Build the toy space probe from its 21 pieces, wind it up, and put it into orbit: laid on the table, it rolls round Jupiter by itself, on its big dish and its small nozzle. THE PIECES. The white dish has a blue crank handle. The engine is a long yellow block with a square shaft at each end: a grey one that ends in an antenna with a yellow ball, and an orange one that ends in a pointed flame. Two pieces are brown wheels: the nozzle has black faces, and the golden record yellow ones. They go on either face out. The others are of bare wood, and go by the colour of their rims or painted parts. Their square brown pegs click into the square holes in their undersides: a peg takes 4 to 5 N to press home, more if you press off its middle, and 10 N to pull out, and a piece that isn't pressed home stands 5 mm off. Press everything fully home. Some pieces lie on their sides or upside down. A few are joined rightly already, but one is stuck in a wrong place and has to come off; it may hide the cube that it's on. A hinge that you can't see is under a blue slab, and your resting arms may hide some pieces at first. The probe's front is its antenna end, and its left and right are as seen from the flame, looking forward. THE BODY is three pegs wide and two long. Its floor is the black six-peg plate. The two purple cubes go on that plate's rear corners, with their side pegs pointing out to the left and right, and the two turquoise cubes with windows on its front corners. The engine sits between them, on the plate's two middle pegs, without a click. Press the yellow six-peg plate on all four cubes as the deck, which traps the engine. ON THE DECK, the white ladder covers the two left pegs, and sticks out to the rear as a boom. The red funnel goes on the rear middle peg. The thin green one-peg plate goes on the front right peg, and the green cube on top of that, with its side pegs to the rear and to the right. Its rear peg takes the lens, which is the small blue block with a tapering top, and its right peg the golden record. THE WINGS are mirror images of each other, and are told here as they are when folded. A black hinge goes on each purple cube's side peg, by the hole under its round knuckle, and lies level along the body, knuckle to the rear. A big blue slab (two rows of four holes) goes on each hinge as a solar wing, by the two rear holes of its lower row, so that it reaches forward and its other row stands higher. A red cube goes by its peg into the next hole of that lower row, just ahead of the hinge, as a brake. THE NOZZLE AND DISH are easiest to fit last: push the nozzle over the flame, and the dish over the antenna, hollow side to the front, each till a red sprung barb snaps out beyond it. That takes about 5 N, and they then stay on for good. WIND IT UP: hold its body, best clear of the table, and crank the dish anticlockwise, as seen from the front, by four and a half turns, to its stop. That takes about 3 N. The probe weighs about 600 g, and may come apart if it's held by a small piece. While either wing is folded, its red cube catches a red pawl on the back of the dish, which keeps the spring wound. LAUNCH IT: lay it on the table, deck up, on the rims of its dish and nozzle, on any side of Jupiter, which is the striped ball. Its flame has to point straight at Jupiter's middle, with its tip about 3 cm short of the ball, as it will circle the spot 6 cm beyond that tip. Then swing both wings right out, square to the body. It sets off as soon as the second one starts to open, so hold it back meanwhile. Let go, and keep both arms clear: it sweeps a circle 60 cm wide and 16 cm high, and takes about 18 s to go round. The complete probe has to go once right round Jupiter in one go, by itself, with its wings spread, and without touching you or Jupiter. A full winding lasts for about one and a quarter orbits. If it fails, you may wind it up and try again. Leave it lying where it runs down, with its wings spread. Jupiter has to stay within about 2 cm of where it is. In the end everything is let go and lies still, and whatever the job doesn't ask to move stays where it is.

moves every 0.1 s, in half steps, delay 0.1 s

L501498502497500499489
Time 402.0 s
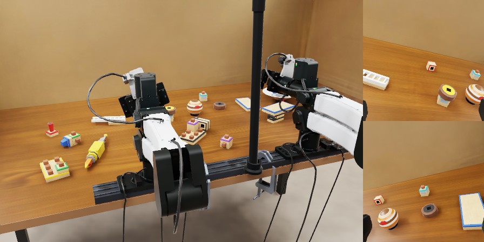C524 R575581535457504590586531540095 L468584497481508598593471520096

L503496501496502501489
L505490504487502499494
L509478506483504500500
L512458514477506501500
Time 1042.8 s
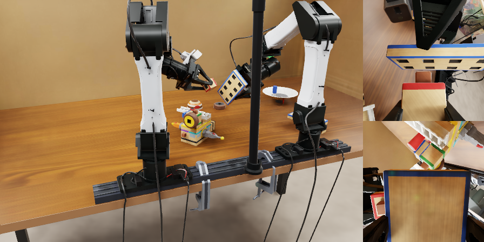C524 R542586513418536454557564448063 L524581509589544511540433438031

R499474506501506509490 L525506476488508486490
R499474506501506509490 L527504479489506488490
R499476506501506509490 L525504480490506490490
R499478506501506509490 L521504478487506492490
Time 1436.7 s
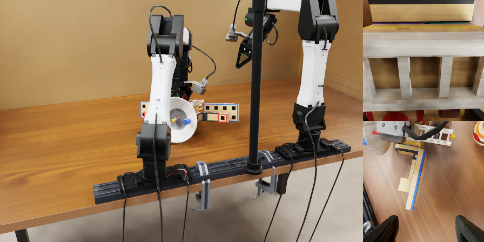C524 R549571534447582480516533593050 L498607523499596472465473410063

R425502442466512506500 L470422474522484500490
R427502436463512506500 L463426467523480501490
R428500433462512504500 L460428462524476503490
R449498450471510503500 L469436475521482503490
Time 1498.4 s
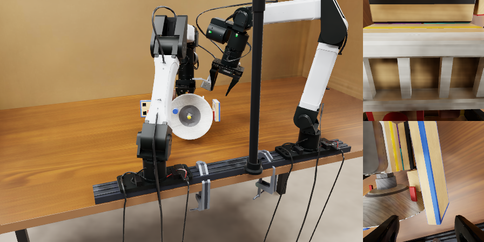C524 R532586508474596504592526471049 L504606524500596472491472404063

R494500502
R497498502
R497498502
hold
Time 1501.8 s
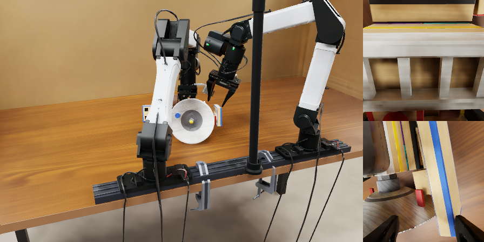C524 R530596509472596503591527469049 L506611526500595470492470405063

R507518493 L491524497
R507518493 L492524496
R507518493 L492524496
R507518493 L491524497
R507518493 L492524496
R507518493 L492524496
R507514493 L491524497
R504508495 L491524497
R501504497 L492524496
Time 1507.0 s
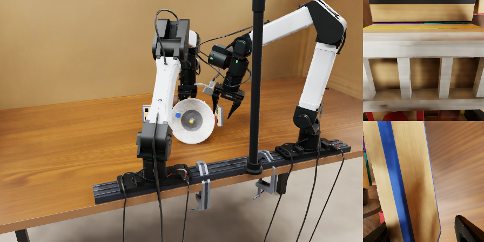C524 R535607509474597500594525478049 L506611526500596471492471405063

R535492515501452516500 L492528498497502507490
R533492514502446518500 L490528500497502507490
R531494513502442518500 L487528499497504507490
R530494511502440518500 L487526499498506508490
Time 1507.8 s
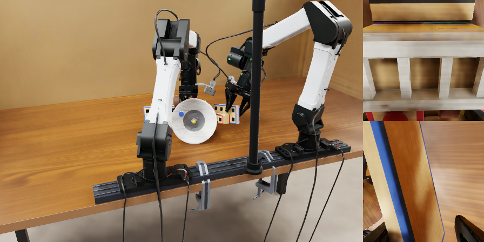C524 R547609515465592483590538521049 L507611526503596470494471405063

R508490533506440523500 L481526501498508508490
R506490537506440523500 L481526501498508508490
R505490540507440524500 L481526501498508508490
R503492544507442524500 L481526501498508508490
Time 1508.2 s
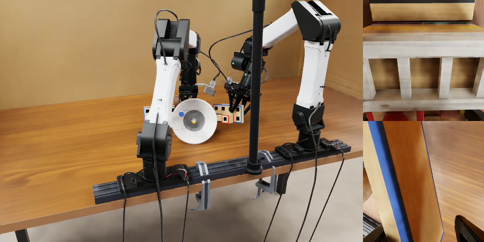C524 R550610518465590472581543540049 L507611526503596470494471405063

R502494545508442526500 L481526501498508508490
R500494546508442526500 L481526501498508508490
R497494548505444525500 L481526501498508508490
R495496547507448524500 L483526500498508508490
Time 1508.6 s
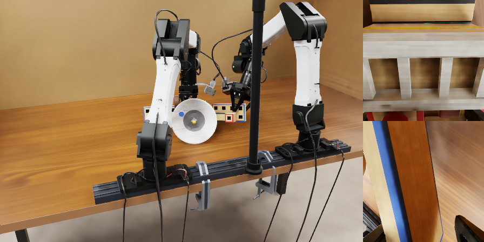C524 R552611524468586461562550560049 L507611526503596470494471405063

R494494538507460522500 L481526501498508508490
R494492533506466520500 L481526501498508508490
R494492531504470517500 L481526501498508508490
R495494532505474514500 L481526501498508508490
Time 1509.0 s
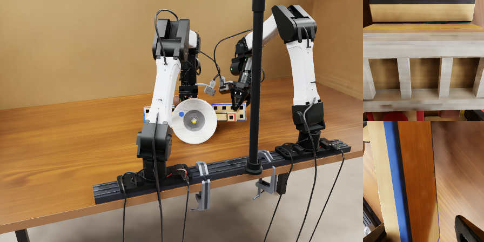C524 R552612528470584454543555572049 L507611526503596470494471405063

R496494529503480512500 L481526501498508508490
R497496528504480509500 L481526501498508508490
R497496528504480509500 L481526501498508508490
R500496524503482508500 L481526501498508508490
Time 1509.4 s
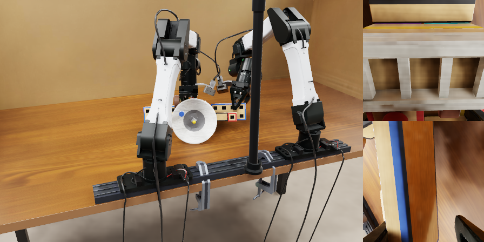C524 R551612531472582450529557577049 L507611526503596471494471405063

R500496522503486508500 L481526501498508508490
R502496521503490505500 L481526501498508508490
R502494518502494503500 L483526500498508508490
R503494515 L481526501498508508490
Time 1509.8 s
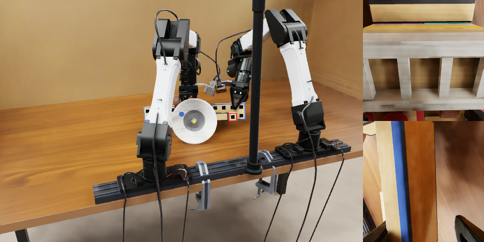C524 R550613533474581448521558579049 L507611526503596471494471405063

R502494513 L481526501498508508490
R502494513 L481526501498508508490
R502494513 L481526501498508508490
R503494512 L481526501498508508490
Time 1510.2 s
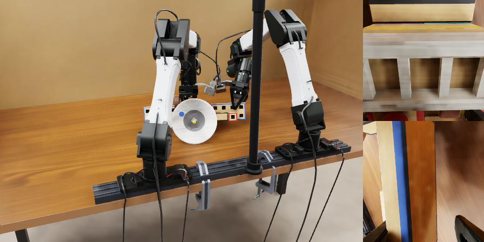C524 R550613533474581448519558579049 L507611526503596471494471405063

R503494512 L481526501498508508490
R503494512 L481526501498508508490
R503494512 L481526501498508508490
R503494512 L481526501498508508490
R502496511 L481526501498508508490
R500496507 L481526501498508508490
R499498503 L481526501498508508490
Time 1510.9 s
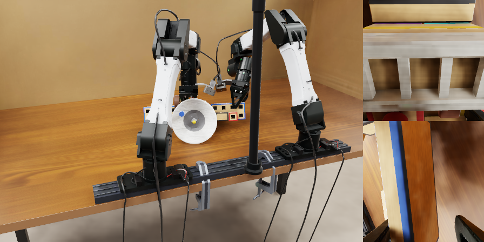C524 R551612534474581448520557579049 L507611526503596471494471405063

L481526501498508508490
L481526501498508508490
R500498500 L481526501498508508490
R502496499 L480526499498508508490
R502486499 L480526499498508508490
R503476501501500497500 L482526498498508508490
R502458506503498498500 L490516500499504506490
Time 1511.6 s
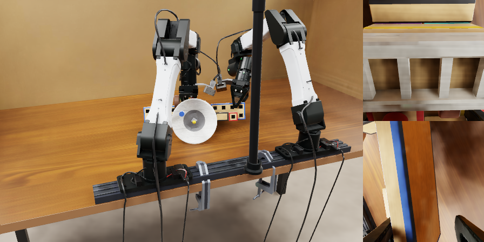C524 R551611535474581447520558579049 L507611526503596471494471405063

R501446512 L497506499498500501490
R501432516513500505500 L497506499499500503521
R504422519520500511500 L496504501499500503521
R511408519528500517500 L498498501501500502518
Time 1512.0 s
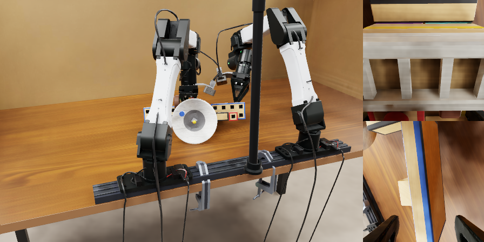C524 R552604536475581447521557579049 L507612527502596472494472404073

R515396522539498522500 L502490496
R511418512531498517500 L502490496
R512418511533498521500 L505466504506500498500
R517414510536498521500 L508442512512498497500
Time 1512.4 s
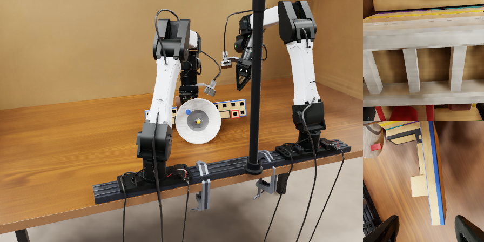C524 R554592540468586460517546587049 L507612528502596474494474404083

R521400513542498527500 L504406509522498493500
R516390513546496529500 L502376506530498491500
R507408507540496526500 L489362495535498491500
R501430502529496521500 L478362486535500491500
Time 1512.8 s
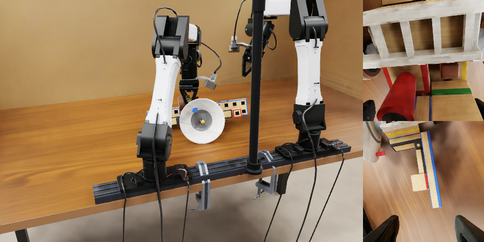C524 R559580544460589478514529595049 L508603529504598482493482402083

R498444497522496519500 L470380477530500491500
R496456498516496516500 L460402462523500494500
R492460496515498514500 L450422454517498496500
R489464495512498514500 L451434456515498497500
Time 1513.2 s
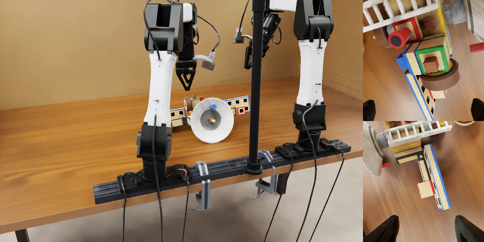C524 R561574545456589485511522597049 L505586527508600499492500400083

R490466492511498512500 L460444462511498498500
R491470494510500510500 L466452465509500499500
R491472494510500510500 L471460469508500497500
R490472492508500512500 L473464468506498498500
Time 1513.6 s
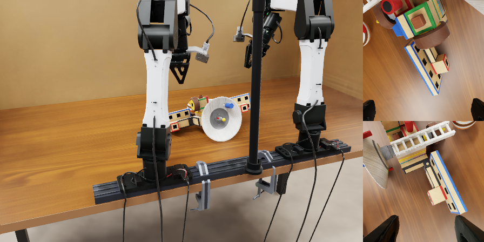C524 R561574545455588486510520597049 L501578524509599506492507401083

R490472492507500510500 L474466469
R490474492507500510500 L478470471504498499500
R490474492507500510500 L480472470
R490474492507500510500 L481476472
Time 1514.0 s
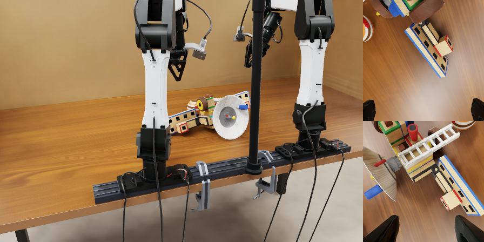C524 R561573545455588487510520597049 L498575522509599509491510401083

R490474492507500510500 L481476472502498499500
R490474492507500510500 L479474473503498498500
R490474492507500510500 L481476472
R491478494506500508500 L485480474
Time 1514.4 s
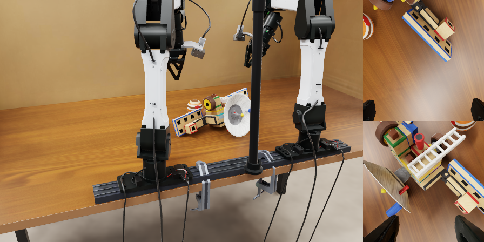C524 R561572544454588487510519598049 L497573521509599511491512401083

R495486496503500505500 L489484476
R496496498 L490486478
L490486478
L490486478
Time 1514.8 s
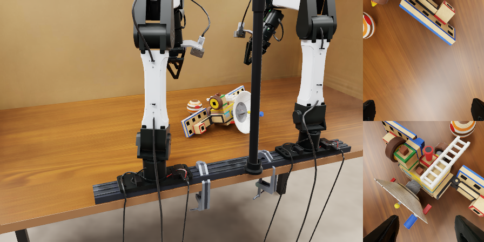C524 R560570544452587489509518598049 L497573521509599512491513401083

L490486478
L490486478
L490486478
L490486478
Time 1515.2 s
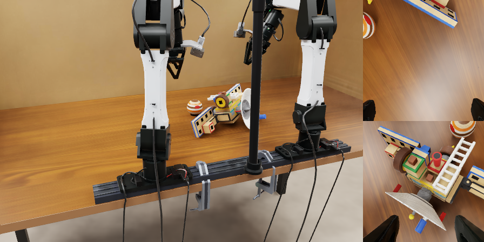C524 R560570544452587489509518598049 L496573520509599511491512401083

L493488483
L495492486
L495492486
L495492486
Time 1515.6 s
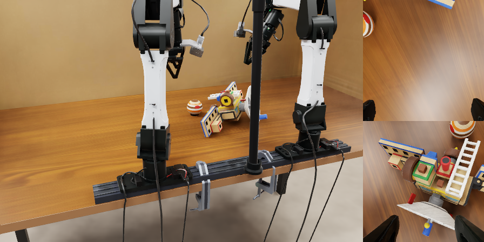C524 R560570544451587489509517598049 L496572520509599511491512401083

L495492486
L495492486
L495492486
L495492486
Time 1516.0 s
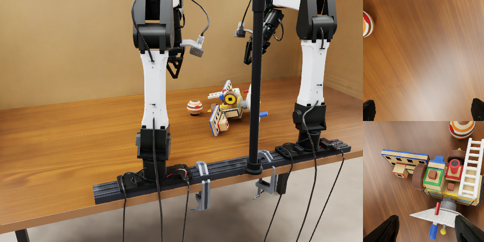C524 R560570544451587489509517598049 L496572520509599511491512401083

L496492491
L498496494
hold
hold
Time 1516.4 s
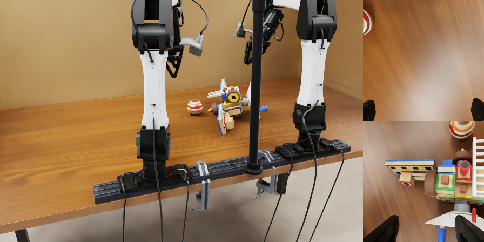C524 R560570544451587489509517598049 L495571519509599512492512401083

hold
hold
hold
hold
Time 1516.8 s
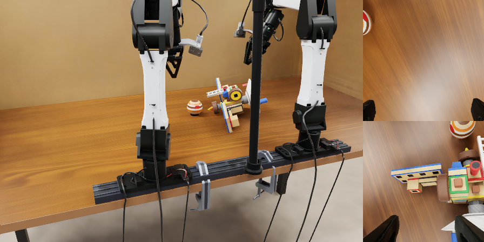C524 R560570544451587489509517598049 L495571518509599511492512401083

hold
hold
hold
hold
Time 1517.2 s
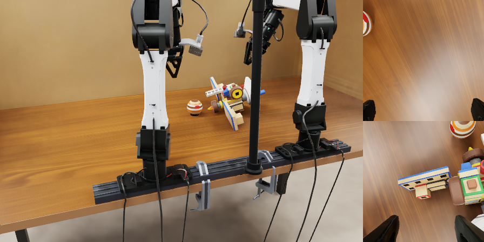C524 R560570544451587489509518598049 L495571518510599511492512401083

hold
hold
hold
hold
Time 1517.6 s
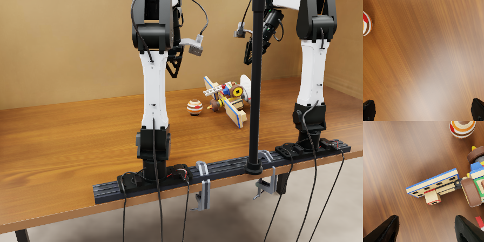C524 R560570544451587489509518598049 L495571518510599511492512401083

hold
hold
hold
hold
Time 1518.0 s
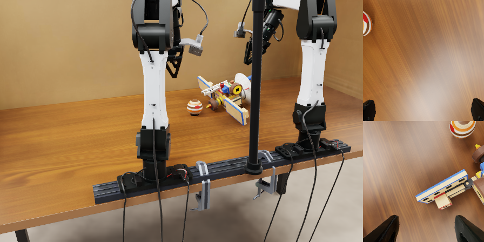C524 R560570544451587489509518598049 L495571518510599511492512401083

hold
hold
hold
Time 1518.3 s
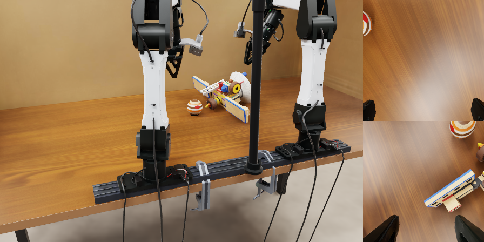C524 R560570544451587489509518598049 L495571518510599511492512401083

hold
hold
hold
hold
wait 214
done
